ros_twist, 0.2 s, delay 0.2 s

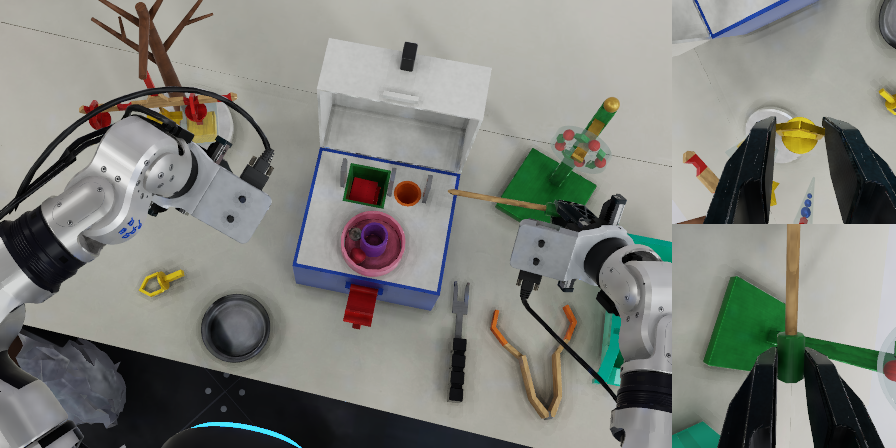R 393 -246 128, 65 32 -68, 73 -1 69, 13. L 327 117 205, 24 -19 -95, -88 37 -29, 26. Camera 74 -52 946, 30 6 -95, 18 -98 0

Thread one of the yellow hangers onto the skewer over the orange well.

right_twist: {linear: {x: 0.000, y: 0.000, z: 0.000}, angular: {x: 0.00, y: 0.00, z: 0.00}}
right_gripper: {position: 0.000}
left_twist: {linear: {x: 0.036, y: -0.122, z: 0.019}, angular: {x: -0.55, y: 0.14, z: 0.44}}
left_gripper: {position: 0.000}
